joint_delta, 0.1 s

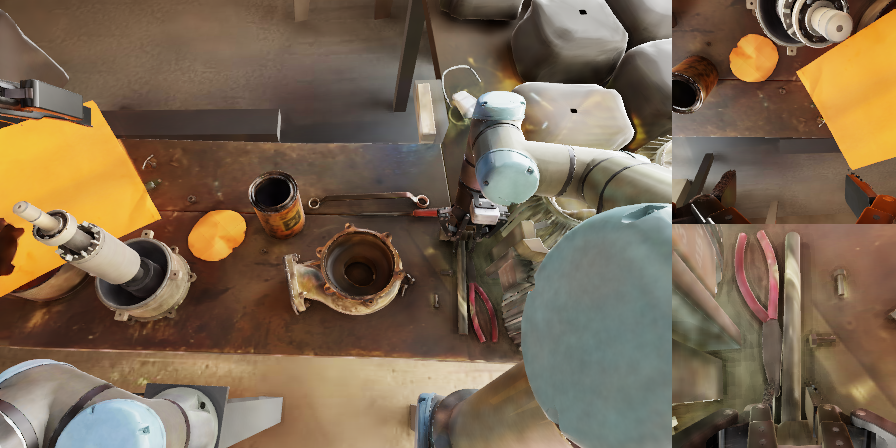R joints 82 -78 121 -112 -96 -2, 381 -253 32, -38 -4 -93, 7 100 -7, 28. L joints 73 -125 112 -105 -81 -14, 381 373 417, 48 2 -88, 0 100 3, 87. Camera 81 -8 755, 43 4 -90, 4 -100 -3

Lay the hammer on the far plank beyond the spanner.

R501512508481501500499
